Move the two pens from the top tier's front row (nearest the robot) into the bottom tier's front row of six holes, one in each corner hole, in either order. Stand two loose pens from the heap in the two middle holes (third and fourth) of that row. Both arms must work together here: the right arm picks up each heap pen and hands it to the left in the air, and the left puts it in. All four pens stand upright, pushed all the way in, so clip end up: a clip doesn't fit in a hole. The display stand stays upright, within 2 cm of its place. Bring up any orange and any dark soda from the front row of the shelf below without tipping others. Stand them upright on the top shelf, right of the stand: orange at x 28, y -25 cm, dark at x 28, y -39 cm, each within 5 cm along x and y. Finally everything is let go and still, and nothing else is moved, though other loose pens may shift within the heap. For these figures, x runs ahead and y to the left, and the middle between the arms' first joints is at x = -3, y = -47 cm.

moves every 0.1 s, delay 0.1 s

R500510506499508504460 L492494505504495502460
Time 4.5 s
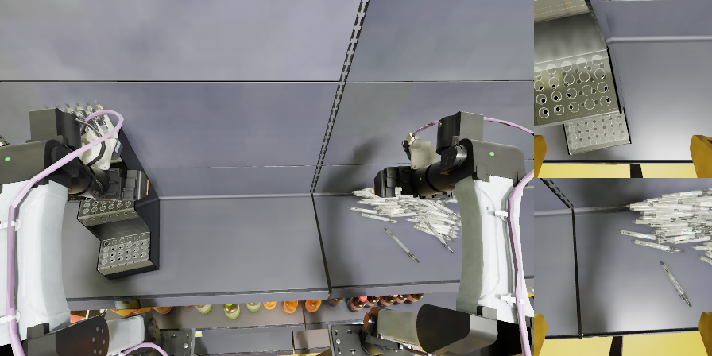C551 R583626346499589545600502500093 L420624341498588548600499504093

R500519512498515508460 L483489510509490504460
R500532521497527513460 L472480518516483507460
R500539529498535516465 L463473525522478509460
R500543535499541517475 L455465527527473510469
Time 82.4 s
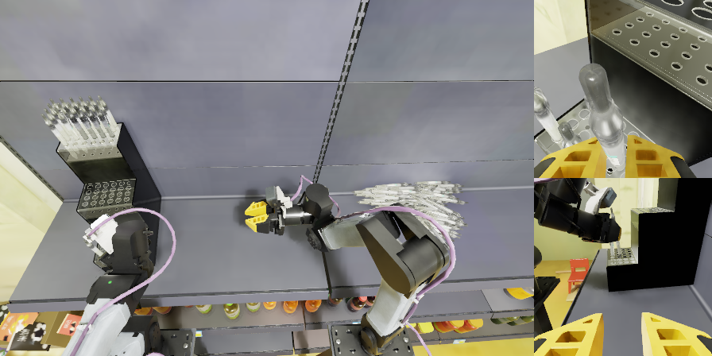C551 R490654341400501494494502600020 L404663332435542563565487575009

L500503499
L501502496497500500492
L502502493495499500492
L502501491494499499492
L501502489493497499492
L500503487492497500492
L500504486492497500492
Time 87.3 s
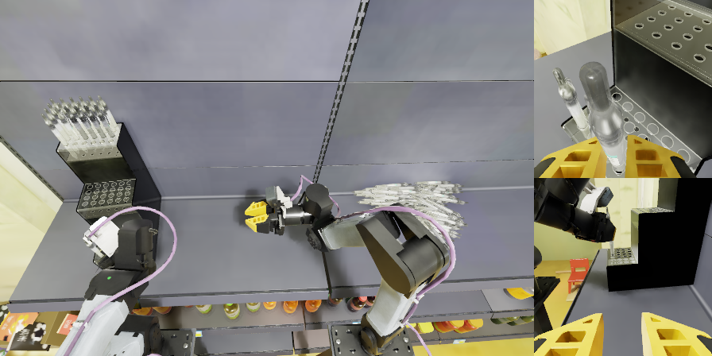C551 R490654341400501494494502600020 L404662328429545555559495580009

L503502501500502497492
L504503502500503497492
L503502503500502497492
L503502503501502497492
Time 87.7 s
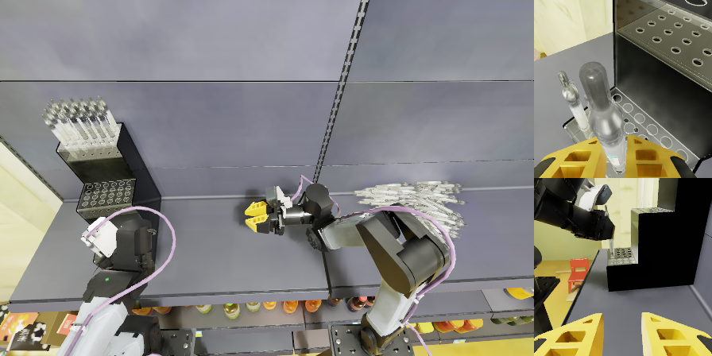C551 R490654341400501494494502600020 L404661327430545555559494580009

L503502502500502497492
L502500502
hold
hold
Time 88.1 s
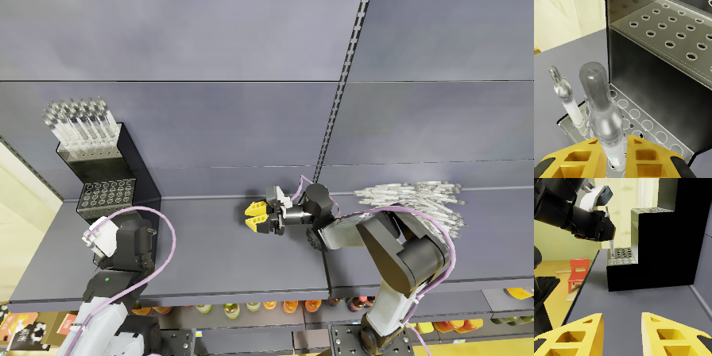C551 R490654341400501494494502600020 L405662328432547557561492579009

hold
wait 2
L497500500500498503492
L496501500501496506492
L496500500501496506492
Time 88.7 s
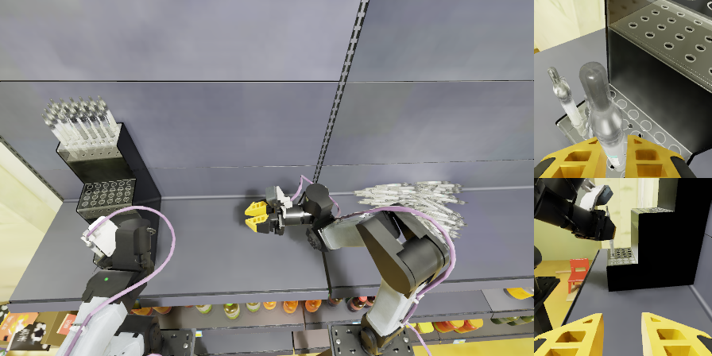C551 R490654341400501494494502600020 L405662328432547557561492579009

L496500500501496505492
L497502500501497504492
L498502500501498503492
L499502500501498503492
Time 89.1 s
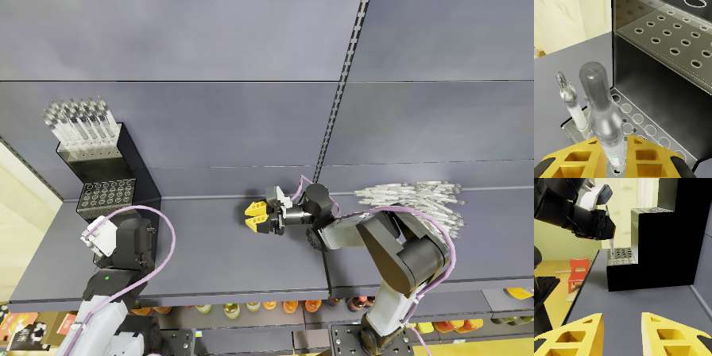C551 R490654341400501494494502600020 L404661328430545555559493581009

L499502500501498503492
L499503500500499503492
L499504499
L499504499
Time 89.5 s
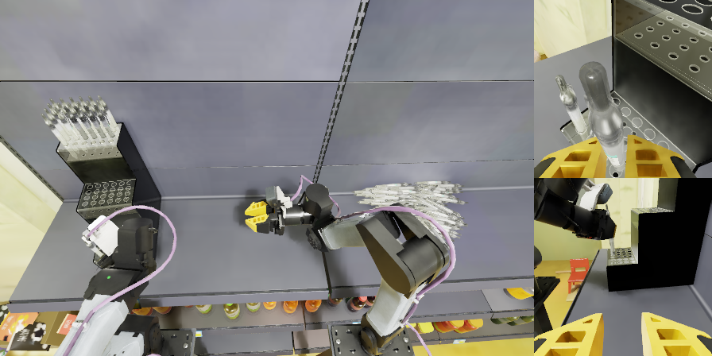C551 R490654341400501494494502600020 L404661328428543555558493581009

hold
hold
hold
hold
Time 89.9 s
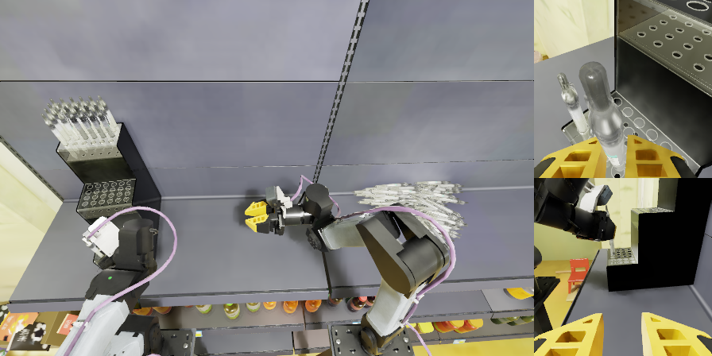C551 R490654341400501494494502600020 L403661328428542555557493582009

L500504499499499499492
L500507499499498498492
L500508498499498497492
L500509498498498497492
L500509499497498498492
L500511499495499499492
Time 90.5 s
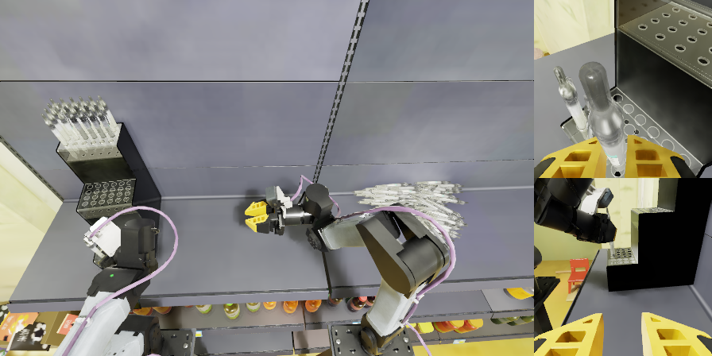C551 R490654341400501494494502600020 L403663328428544553557494582009

L500512499494499499492
L500510499496499499492
L501510499498499500492
L501509499
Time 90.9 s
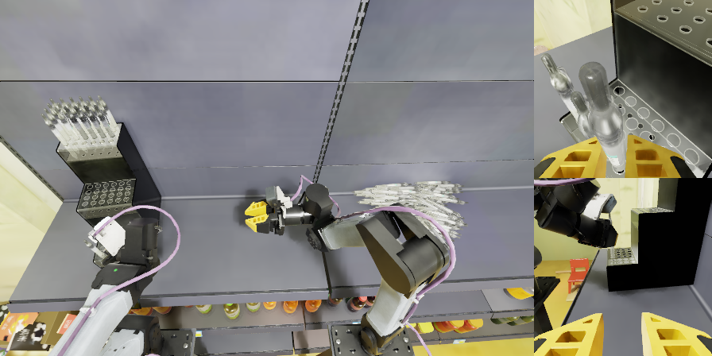C551 R490654341400501494494502600020 L403667328427547550556499583009

L500509500500500500492
L500507501
L500506501501499501492
L500507501
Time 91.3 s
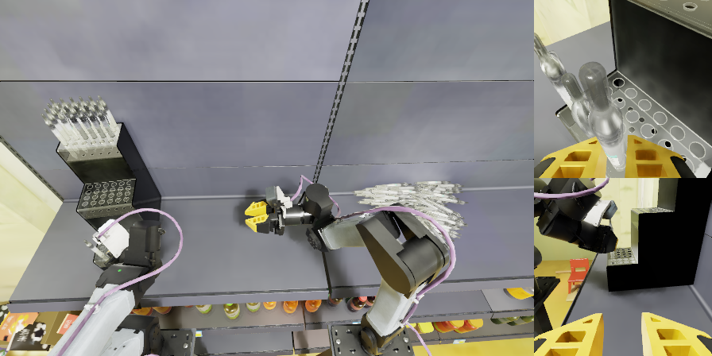C551 R490654341400501494494502600020 L404670328427547550557500582009

L499507501
L499506500
L499505501
L499506501
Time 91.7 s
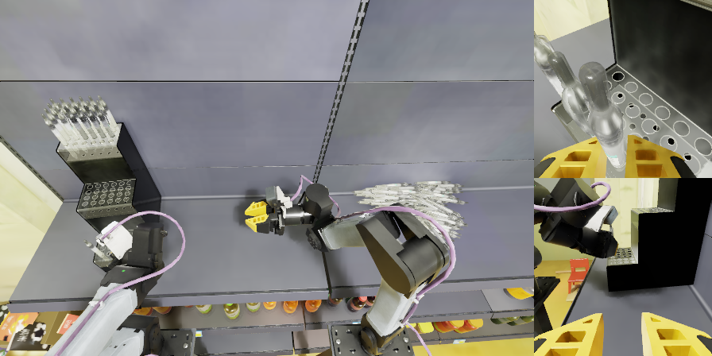C551 R490654341400501494494502600020 L404673328427547550557501582009

L499507501
L500507500
L500506500
L500506500
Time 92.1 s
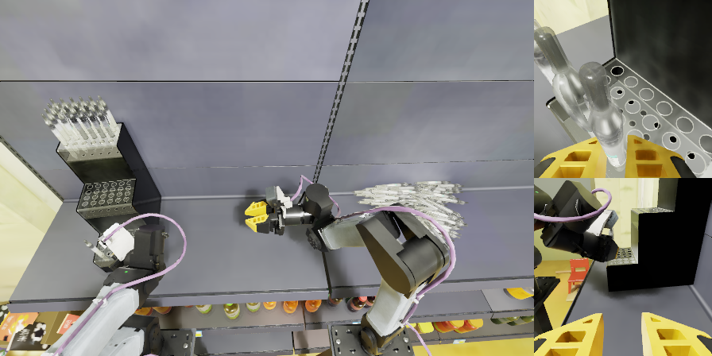C551 R490654341400501494494502600020 L404675328427547550557501582009

L500505500
L500504500
L500500500500500500492
hold
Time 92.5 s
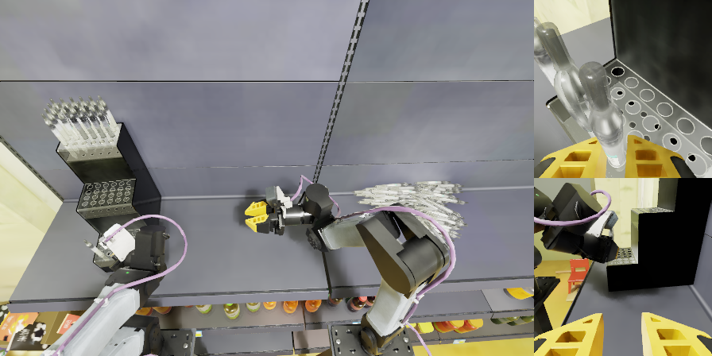C551 R490654341400501494494502600020 L404675328426545550556501583009

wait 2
L500500498
L501500496
L501501493
L501502491
L501502489
L501503488
L501505489496499500492
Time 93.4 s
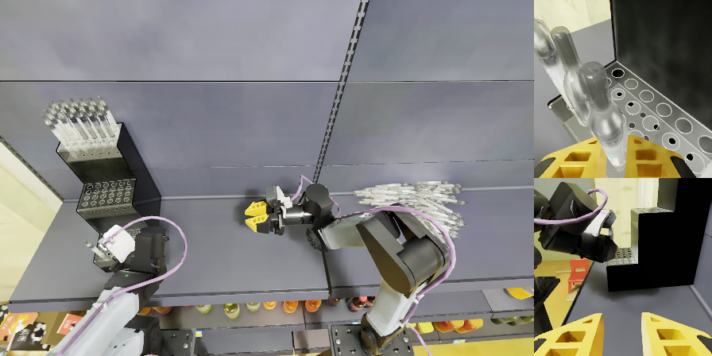C551 R490654341400501494494502600020 L404674328426544551557499582009

L500506490495499500492
L498507490495499500492
L498507490495499500492
L498507490495499500492
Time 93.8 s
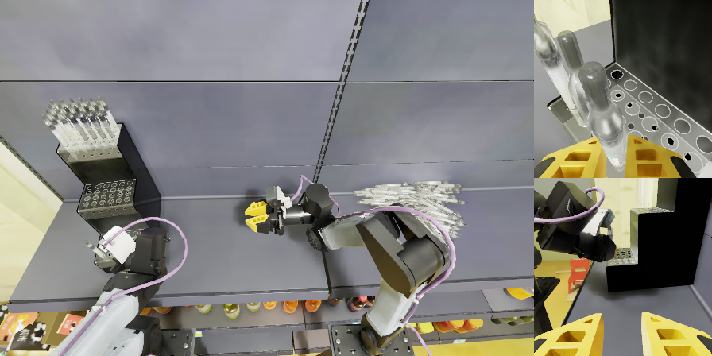C551 R490654341400501494494502600020 L405674328426543552557498582009

L498507490494499501492
L498507491494499501492
L498507492494499501492
L498507492494500501492
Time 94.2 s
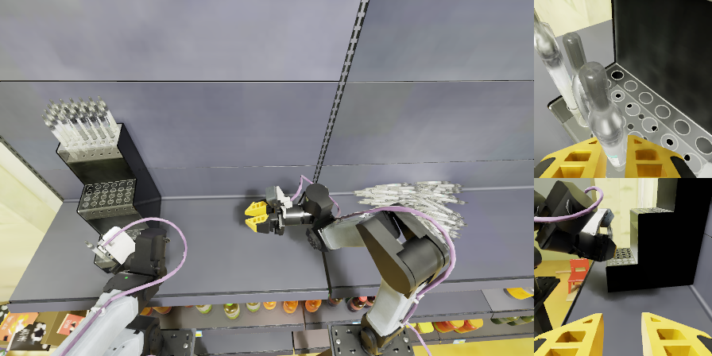C551 R490654341400501494494502600020 L405674327426543552556497583009

L498506493494500501492
L499505494495500501492
L499505495496500501492
L499504496497500501492
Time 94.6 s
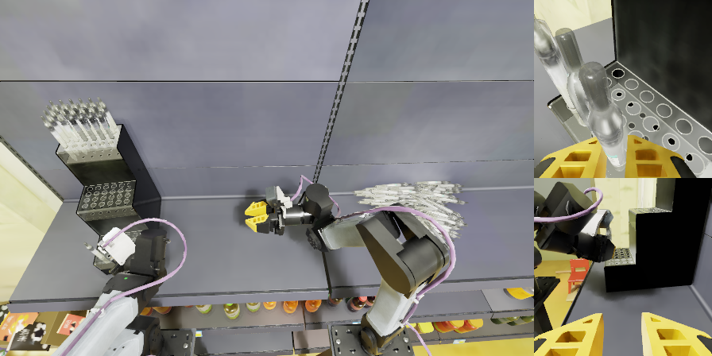C551 R490654341400501494494502600020 L405675326426544551556499583009

L499503498
L499502498
hold
hold
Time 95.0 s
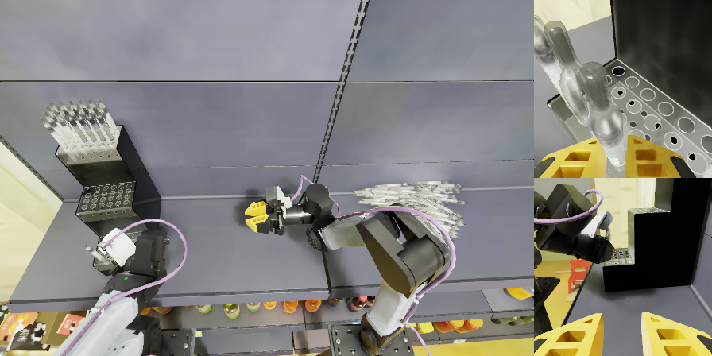C551 R490654341400501494494502600020 L405675326426545550556500583009

hold
L500501500499500500514
L500501500499500500506
hold
L501494506504500500500
L501494506504500500500
